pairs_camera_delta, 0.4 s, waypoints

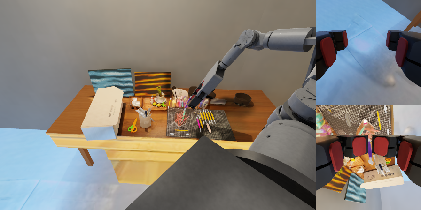R 200 -6 933, -38 61 70, -39 58 -72, 2. L -726 587 633, -50 20 84, 72 -45 53, 106. Base. Head -43 39. Camera 790, 0 -78 -63

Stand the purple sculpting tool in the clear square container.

R: position x=-7 y=+27 z=+26 grip=-2 | L: position x=+0 y=+0 z=+0 | base forward=+0 left=+0 turn_left=+0.0
